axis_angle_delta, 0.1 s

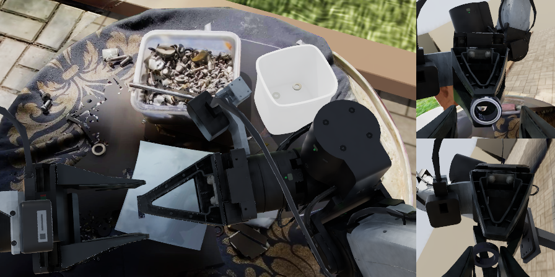R 229 22 210, -27 96 3, 36 13 -92, 21. L 222 43 203, 14 -99 8, -92 -16 -36, 49. Camera 14 -54 699, 51 5 -86, 8 -100 -1

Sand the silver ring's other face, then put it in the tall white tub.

right gripper: 1.5
left position: -0.4 0.9 0.5; rotation: -0.46 -0.89 0.00 0.8; gripper: 5.0
